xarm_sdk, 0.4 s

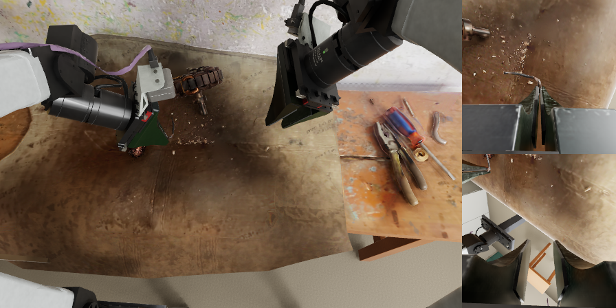R 326 -52 160, 7 58 -81, 21 -80 -56, 29. L 322 159 86, 19 -71 -68, -94 -32 7, 2. Camera 54 -6 550, 46 6 -89, 6 -100 -4
right.set_servo_cartesian([325.8, -51.8, 159.7, -145.3, -10.4, 7.8])
right.set_gripper_position(287)
left.set_servo_cartesian([321.7, 159.2, 86.4, 173.9, -46.8, -66.6])
left.set_gripper_position(19)

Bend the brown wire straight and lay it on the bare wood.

right.set_servo_cartesian([333.9, -8.2, 153.0, -131.0, -9.2, 13.2])
right.set_gripper_position(285)
left.set_servo_cartesian([306.6, 91.9, 120.1, 171.1, -62.0, -62.4])
left.set_gripper_position(0)
